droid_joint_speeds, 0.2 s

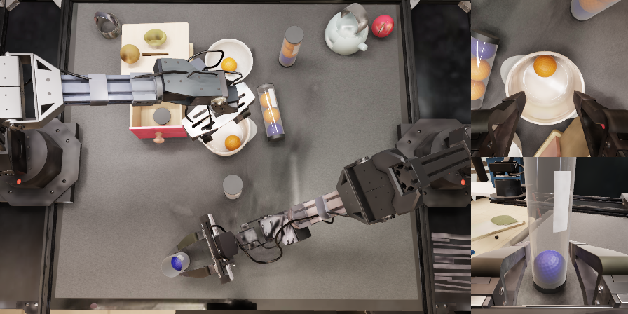R joints 20 50 9 -1 -57 -1, -226 133 44, -35 94 -5, 94 35 0, 41. L joints 9 19 3 0 68 -113, 65 35 90, -2 -1 -100, -55 83 0, 60. Camera -155 9 943, 18 0 -98, 0 -100 0

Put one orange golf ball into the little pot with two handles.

[0.00, 0.01, -0.01, 0.00, 0.00, 0.00, 1.00, -0.24, -0.30, 0.19, 0.10, -0.21, 0.30, 0.04]
